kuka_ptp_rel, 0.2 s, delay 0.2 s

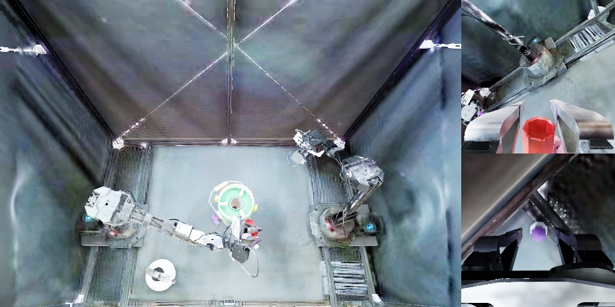R joints -72 8 27 -17 48 -108, 368 -393 62, 20 -17 -97, -67 -74 -1, 44. L joints -16 11 10 79 24 -50, -83 -105 253, 13 -91 -38, -80 13 -58, 27. Camera -248 10 1228, 45 -1 -89, 0 -100 1

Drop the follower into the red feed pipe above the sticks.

R: PTP_REL {A1 -0.06, A2 0.06, A3 -0.03, A4 0.00, A5 -0.04, A6 -0.06}
R: GRIP(44.2)
L: PTP_REL {A1 -0.01, A2 -0.13, A3 0.07, A4 -0.13, A5 0.02, A6 0.14}
L: GRIP(27.1)
